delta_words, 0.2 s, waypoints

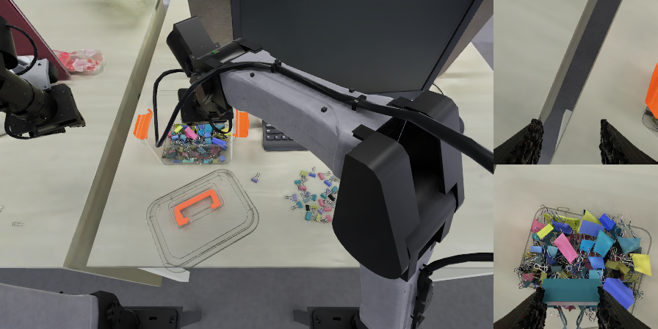R -110 417 372, -34 84 43, 93 23 28, 35. L -369 385 322, -13 92 38, 93 -2 38, 40. Camera 564, -1 86 50, 100 1 0

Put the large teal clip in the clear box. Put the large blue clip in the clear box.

R left 23 down 25 away 11 tipnear 2 close 5 L left 29 up 11 near 24 ccw 2 tipleft 1 close 1
